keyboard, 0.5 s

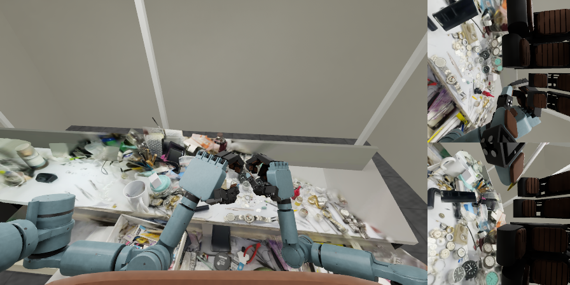R 113 455 412, -79 46 40, -23 38 -89, 6, tips -72 -82 99, -69 -98 103, -44 -101 96, -14 -81 61, 5 -92 52. L 63 410 341, 56 78 27, 15 -42 90, 35, tips -73 79 104, -75 121 111, -53 135 111, -12 83 62, 8 92 53. Base. Camera 704, 0 63 78, 100 1 0

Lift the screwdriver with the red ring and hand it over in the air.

R> a22 f35 s33 k8 q21 j3 x2 L> middle 1 -2 -1
